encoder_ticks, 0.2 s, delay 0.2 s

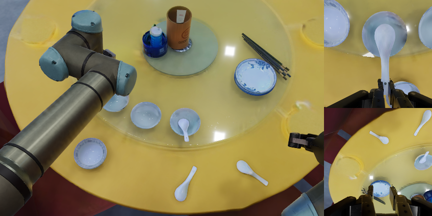R joints 45 -127 111 -96 -69 -41, 380 -302 421, 50 2 -87, -3 100 0, 30. L joints 77 -80 99 -97 -87 196, 507 289 177, -19 9 -98, -46 -89 1, 11. Camera 84 -37 1003, 47 10 -88, 21 -98 0
2566,602,3307,954,1259,1581,30,2929,1135,3174,940,1059,4273,11

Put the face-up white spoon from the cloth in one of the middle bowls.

2566,602,3307,954,1259,1581,30,2925,1182,3248,820,1058,4269,0
